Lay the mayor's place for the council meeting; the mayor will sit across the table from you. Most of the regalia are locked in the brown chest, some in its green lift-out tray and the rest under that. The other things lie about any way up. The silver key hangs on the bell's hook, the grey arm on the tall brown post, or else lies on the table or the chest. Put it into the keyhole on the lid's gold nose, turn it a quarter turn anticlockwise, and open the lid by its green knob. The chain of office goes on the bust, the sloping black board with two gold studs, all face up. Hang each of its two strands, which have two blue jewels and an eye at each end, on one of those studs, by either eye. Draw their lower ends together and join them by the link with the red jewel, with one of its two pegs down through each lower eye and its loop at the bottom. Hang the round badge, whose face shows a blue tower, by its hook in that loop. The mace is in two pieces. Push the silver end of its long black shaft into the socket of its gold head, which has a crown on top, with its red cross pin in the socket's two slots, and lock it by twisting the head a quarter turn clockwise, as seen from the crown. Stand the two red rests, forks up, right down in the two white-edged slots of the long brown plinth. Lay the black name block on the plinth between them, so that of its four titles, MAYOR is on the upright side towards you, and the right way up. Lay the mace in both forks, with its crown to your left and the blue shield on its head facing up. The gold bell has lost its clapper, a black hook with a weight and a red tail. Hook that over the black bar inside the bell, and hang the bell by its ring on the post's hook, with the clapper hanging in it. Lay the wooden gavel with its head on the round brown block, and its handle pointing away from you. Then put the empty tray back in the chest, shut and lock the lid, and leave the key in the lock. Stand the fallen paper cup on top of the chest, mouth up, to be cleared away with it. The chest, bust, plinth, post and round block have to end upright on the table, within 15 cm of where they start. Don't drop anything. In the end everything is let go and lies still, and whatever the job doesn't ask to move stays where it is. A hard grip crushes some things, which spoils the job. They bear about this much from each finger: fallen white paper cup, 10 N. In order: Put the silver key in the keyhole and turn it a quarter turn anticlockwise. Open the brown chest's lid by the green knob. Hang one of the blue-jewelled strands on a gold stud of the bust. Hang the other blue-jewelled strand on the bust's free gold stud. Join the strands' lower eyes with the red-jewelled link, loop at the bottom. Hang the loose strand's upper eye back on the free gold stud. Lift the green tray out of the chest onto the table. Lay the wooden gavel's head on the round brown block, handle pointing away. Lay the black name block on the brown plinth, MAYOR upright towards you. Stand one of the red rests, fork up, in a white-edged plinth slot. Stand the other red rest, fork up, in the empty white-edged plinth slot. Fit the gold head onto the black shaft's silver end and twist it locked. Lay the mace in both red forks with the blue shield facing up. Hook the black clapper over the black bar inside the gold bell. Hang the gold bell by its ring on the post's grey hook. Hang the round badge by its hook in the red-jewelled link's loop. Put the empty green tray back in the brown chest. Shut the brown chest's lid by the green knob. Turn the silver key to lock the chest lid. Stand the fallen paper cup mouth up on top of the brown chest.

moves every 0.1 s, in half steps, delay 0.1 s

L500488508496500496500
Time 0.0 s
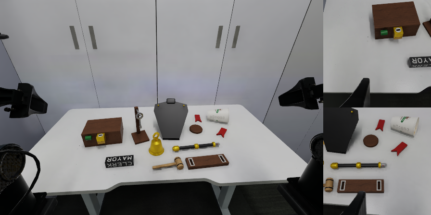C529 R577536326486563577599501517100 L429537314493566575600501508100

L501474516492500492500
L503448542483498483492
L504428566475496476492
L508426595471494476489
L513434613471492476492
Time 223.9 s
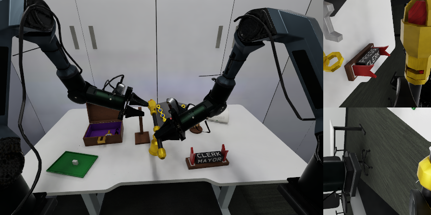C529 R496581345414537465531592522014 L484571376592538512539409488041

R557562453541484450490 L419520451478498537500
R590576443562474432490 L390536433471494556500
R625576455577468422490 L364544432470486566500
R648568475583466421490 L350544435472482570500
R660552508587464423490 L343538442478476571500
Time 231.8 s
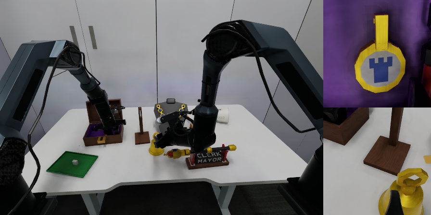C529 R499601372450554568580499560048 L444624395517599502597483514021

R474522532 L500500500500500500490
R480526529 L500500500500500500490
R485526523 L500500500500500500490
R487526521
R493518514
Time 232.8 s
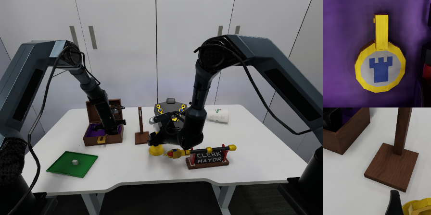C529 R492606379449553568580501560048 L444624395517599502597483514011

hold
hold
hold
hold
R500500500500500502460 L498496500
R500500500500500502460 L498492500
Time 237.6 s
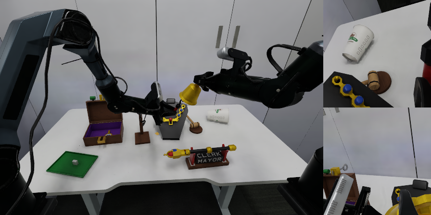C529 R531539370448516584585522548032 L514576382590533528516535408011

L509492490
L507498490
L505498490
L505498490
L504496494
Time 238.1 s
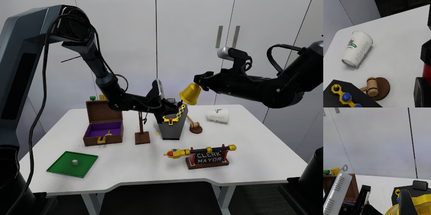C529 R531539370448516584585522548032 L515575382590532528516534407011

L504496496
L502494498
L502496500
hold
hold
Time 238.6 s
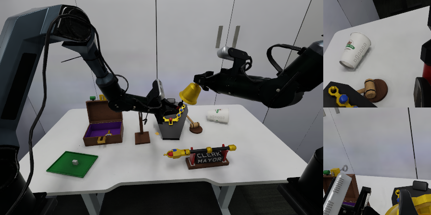C529 R531539370448515584585523548032 L516574381591532527516533407011

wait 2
L506486498498502498490
L512470495498504496490
L516460493
L519458489
L512472495
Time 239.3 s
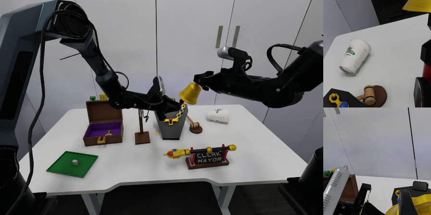C529 R531539370448515584585523548032 L518570380592529526516531406011

L506490498
hold
L498506502
L498504502
L498504502
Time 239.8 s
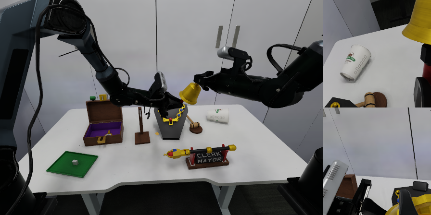C529 R531539370448515584585523548032 L519567379592529526516531406011

hold
hold
hold
hold
hold
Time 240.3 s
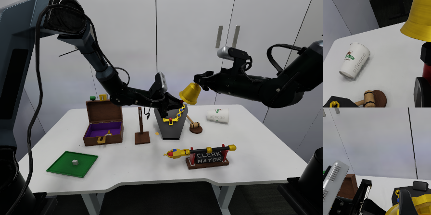C529 R531539370448515584585523548032 L519567379592530525515532407011

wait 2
L500496502
L500492502500502502490
L504486498
L506482494500502500490
L508480492
L513480489
L513486485
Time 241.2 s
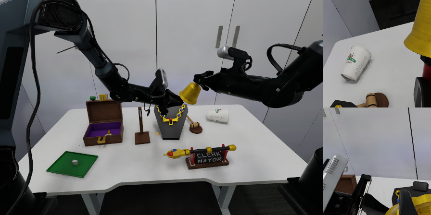C529 R530539370448515584585523548032 L520564379592530525514533407011

L513492483
L511502481
L509510481
L507508484
L505506488
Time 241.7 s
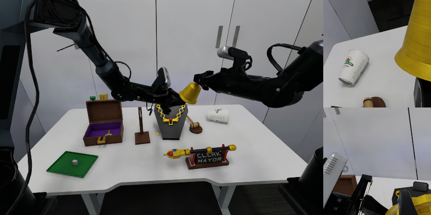C529 R530539370448515584585523548032 L522563377592530524514533406011

L498510494
L496516496
L494520498
L492526500
L494524498
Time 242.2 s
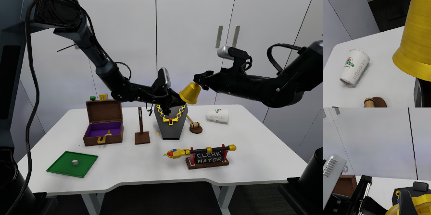C529 R530539370448515584585523548032 L521563377592530524513534407011

L496520496
L496518496
L496518496
L496518496
L496518496
L496516496
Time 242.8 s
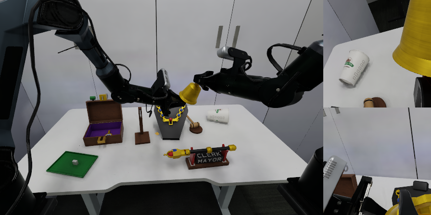C529 R530539370448516584585523548032 L521564377593529524514534407011

L496514498
L496512498
L498512498
L498510498
L498508500
R500496502 L498508500
R500496502 L498508500
R500496502 L498508500
R500496502 L498506500
R500496502 L498506500
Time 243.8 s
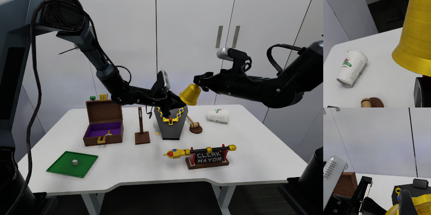C529 R530540370448517584585522548032 L521565376593529524514533406011

R500494502 L498504500
R500494502
R500494502
R500494502
R500496502
R500496502 L502496496
R500496502 L506490494
R500496500 L508486494
R500494500 L506480494
R500496500 L508482492
L510482493
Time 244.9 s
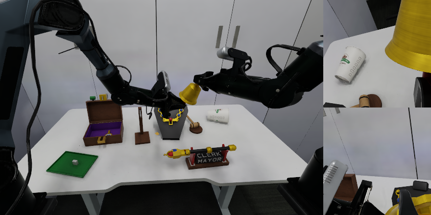C529 R530539370448515584585522548032 L521566376592531524514532406010

L510482493
L508482494
L508482494
L508482494
L508482494
L508482494
L508482494
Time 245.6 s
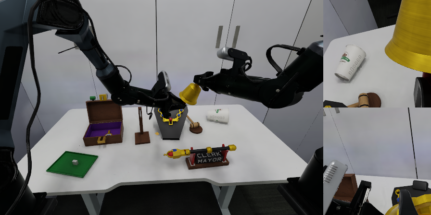C529 R530539370448515584585522548032 L521566375592532525515531406010

L508484494
L508486494
L506488496
R500504500 L506490498
R500504500 L504490498
R498504500 L504490498
R498504500 L504492498
L504492498
L504492498
L504492498
L504494498
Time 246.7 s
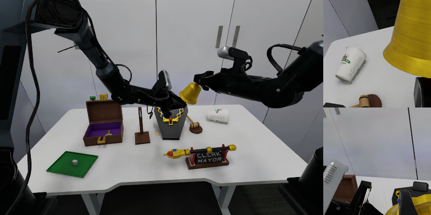C529 R531539370448515584585523548032 L522565375592531525515532406010

L502496498
L502496500
hold
hold
hold
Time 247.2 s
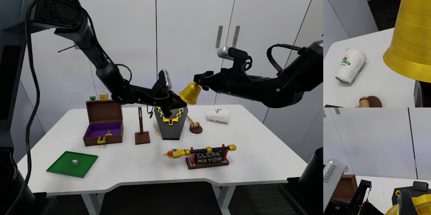C529 R531539370448515584585523548032 L522564375592530525514532406010

L498504504
L494508508
L489514509
L487520511
L489520511
L489520509
L489520509496498504490
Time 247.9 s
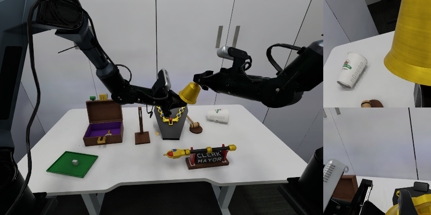C529 R530539370448515584584523548032 L522563375593528524513534407010

L489518509496496504490
L489518509494496504490
L489520509494496504490
L489518509496496504490
L492514508496496502490
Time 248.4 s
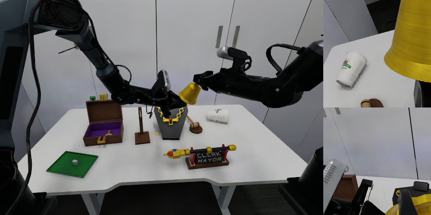C529 R530539370448515584584523548032 L522564376593529523513534407010

L494508506
L496504506
L496504506
L496502504
L498502504
hold
L498502502498498502524
L498502502498498502524
L500502502500500500517
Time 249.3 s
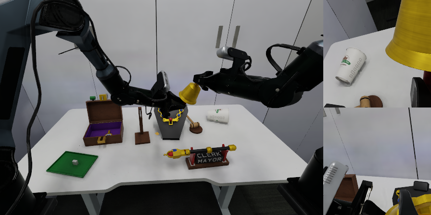C529 R530539370448515584585523548032 L521565376592530524513533406016

hold
L502494498
L502490498
L502492498
L478486493
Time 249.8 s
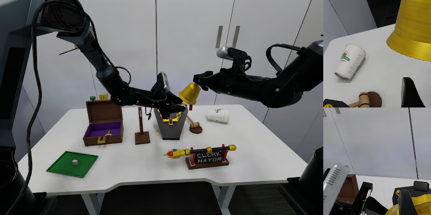C529 R530539370448515584585523548032 L520567376592531524514531406033

L455480487
L437476480
L433474478502502502500
L444480497502494504500
L455490515500486506500
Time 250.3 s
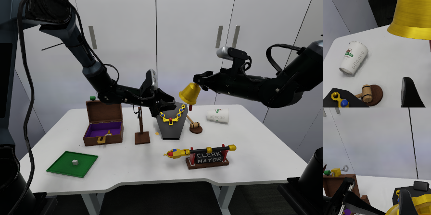C529 R530539370448515584585523548032 L511564375592531525515532406033

R486514503498502498490 L435498550497468512500
R470528506496504496490 L405506580495452518500
R433560514491510487490 L378508593493440520500
R404582524487514483490 L366510590491436521500
R390598527483518479490 L359510574489436519500
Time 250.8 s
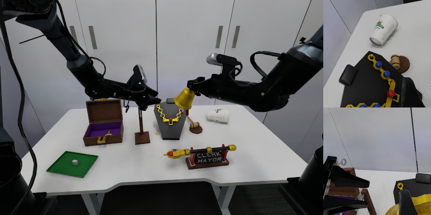C529 R524546371451521585587522545032 L494563387579539547535533413033

R388606527481520477490 L354510563487436519500
R386608525481520477490 L349512545485436517500
R384614523479518477490 L344512535483436517500
R385616521477518477490 L341512516479436515500
R385616519477516475490 L337512504477436513500
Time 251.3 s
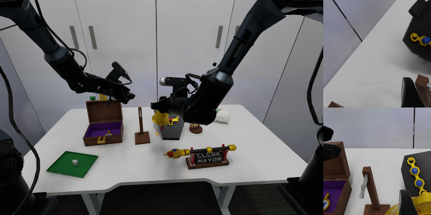C529 R500567378468536587595513529032 L464565399546553571566533433033

R391610515477514477490 L341514484473436510500
R395604514477512477490 L343516473473438508500
R422574529483508483490 L349518453470436504500
R445546545487502489490 L351518439470436502500
R470520532492498496490 L363520418466436496500
